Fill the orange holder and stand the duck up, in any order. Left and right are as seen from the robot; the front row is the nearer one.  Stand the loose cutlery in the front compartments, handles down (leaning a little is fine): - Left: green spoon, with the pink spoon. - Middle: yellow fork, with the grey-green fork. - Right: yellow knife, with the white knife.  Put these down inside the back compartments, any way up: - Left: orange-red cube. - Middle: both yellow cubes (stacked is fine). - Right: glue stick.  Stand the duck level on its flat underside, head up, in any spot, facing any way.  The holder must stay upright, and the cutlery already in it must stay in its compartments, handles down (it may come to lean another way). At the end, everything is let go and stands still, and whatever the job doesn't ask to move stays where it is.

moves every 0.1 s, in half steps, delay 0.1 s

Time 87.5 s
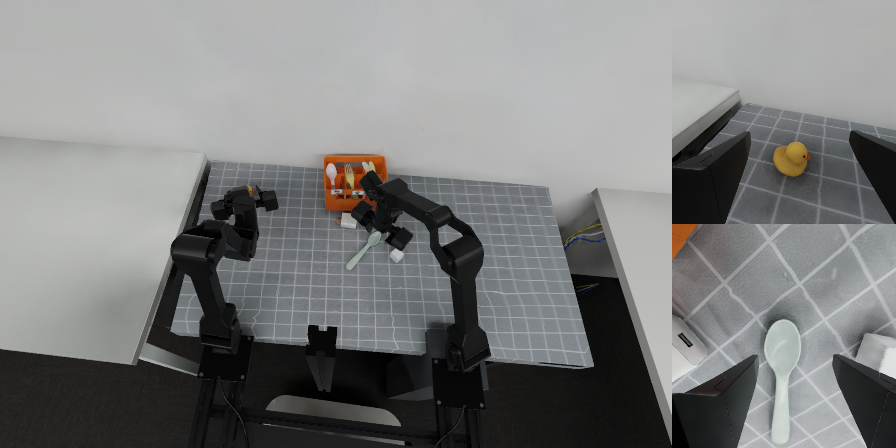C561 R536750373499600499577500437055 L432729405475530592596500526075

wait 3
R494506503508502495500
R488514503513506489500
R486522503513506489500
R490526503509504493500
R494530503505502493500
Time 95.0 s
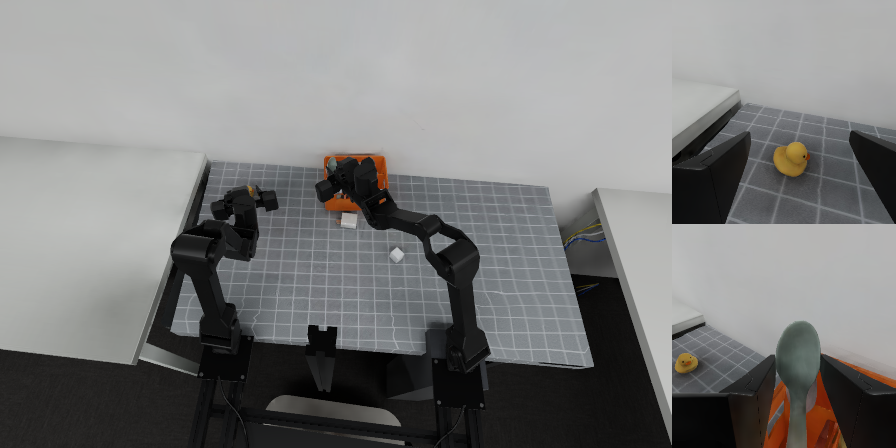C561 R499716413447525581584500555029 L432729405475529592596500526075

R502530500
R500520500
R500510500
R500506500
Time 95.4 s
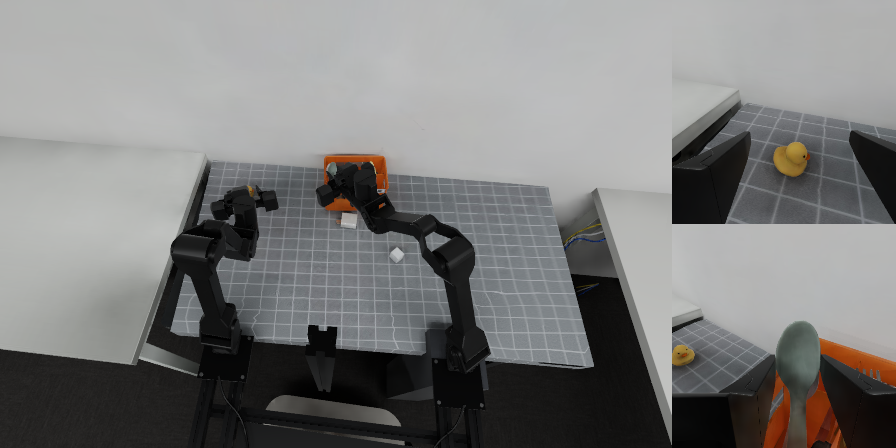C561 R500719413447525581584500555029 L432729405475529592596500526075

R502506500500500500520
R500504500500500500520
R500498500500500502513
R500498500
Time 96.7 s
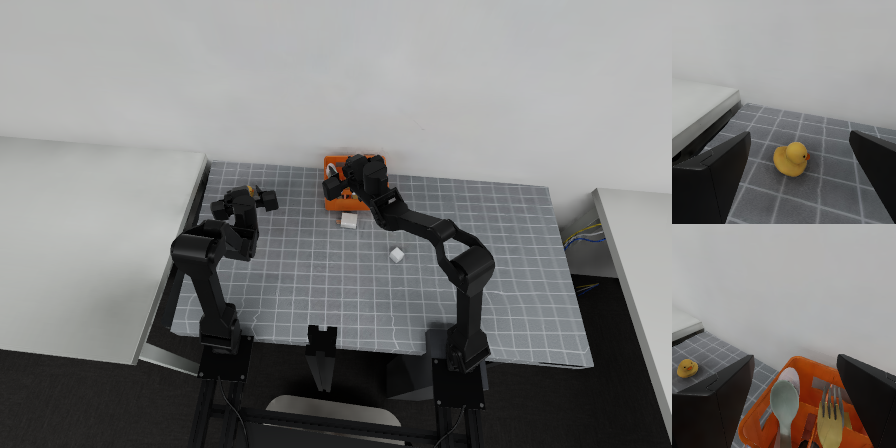C561 R509703409451524584586501551060 L432729405475529592596500526075

R583446463498512500500
R580446462500512500500
R581446464500512500500
R583444463500512500500
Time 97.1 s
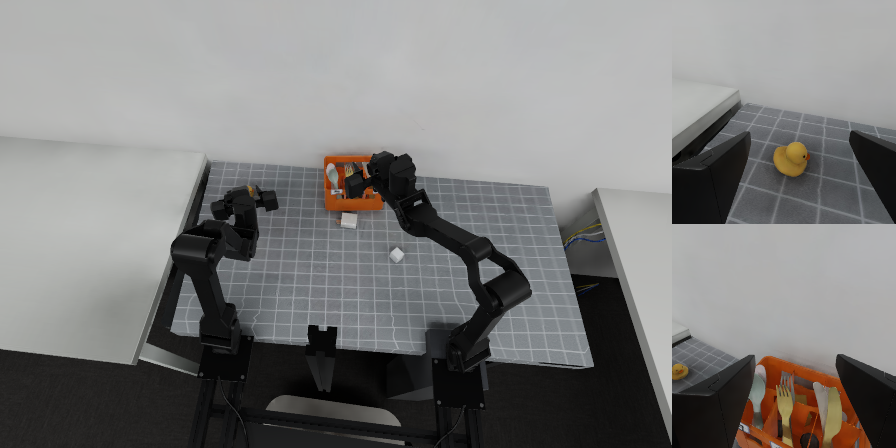C561 R527690401459524588591500542060 L432729405475529592596500526075

R579446464498510500500
R577448464500510500500
R544470479
R515492492
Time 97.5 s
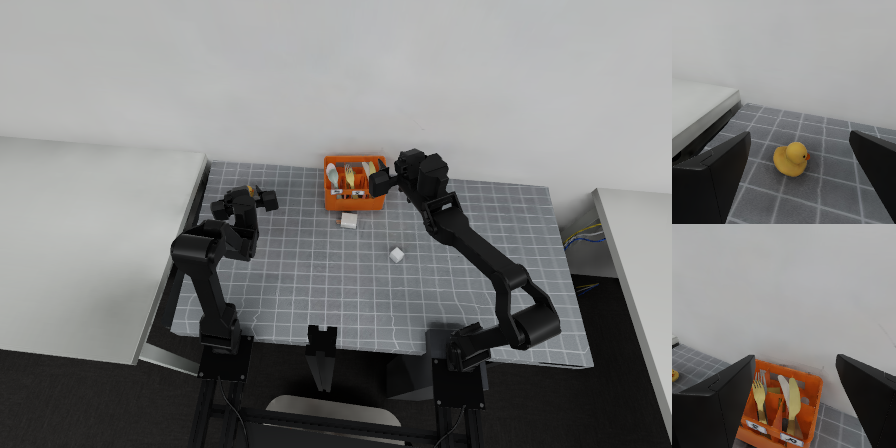C561 R539681396464524590593501536060 L432729405475529592596500526075

R496502498
hold
hold
hold
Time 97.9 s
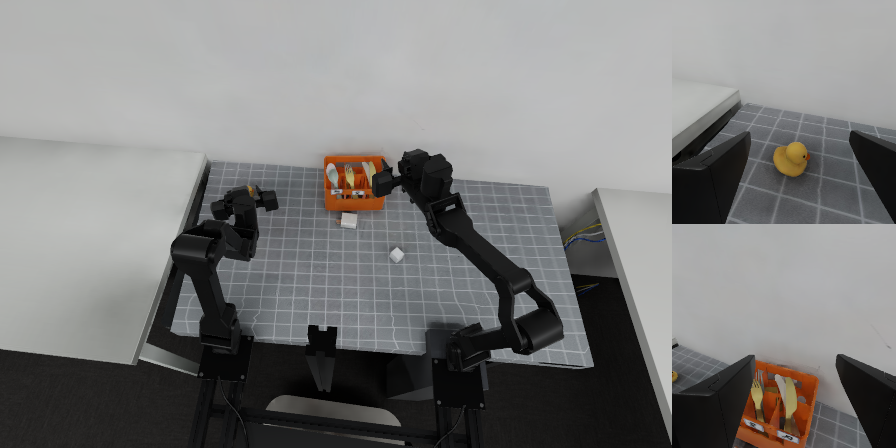C561 R539681396464524590593501537060 L432729405475529592596500526075

hold
hold
hold
hold
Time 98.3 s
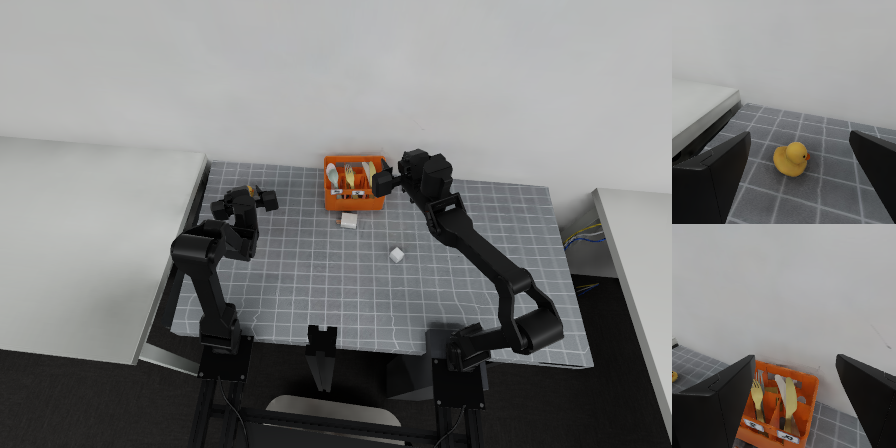C561 R539681396464524590593501537060 L432729405475529592596500526075

hold
hold
hold
hold
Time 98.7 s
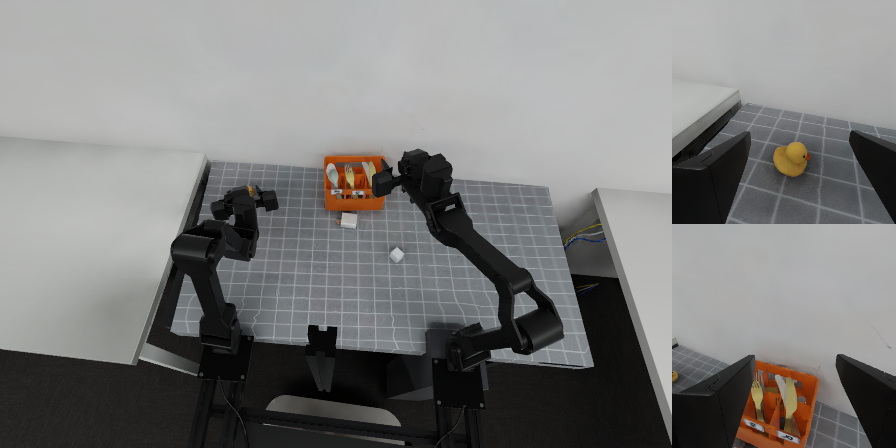C561 R539681396464524590593501537060 L432729405475529592596500526075

hold
hold
hold
hold
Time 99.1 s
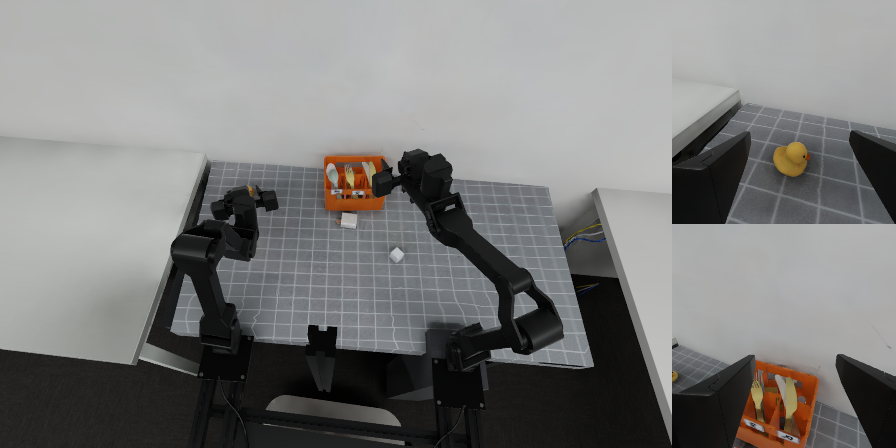C561 R539681396464524590593501537060 L432729405475529592596500526075

done
